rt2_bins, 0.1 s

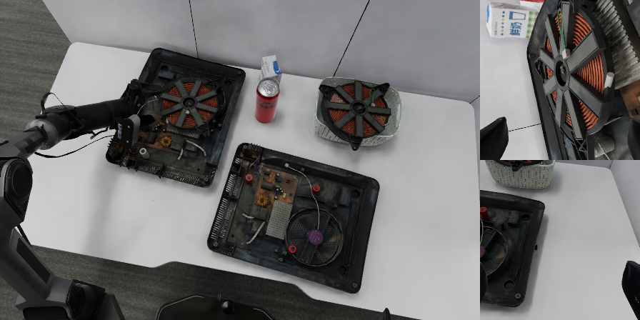R 100 -325 245, 86 -6 -50, 0 -99 13, 100. L 471 268 102, 61 -59 -53, -44 31 -84, 91. Camera 98 -27 859, 34 7 -94, 20 -98 0

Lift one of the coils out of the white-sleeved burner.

0 128 128 128 128 128 128 0 133 124 123 128 128 128 22
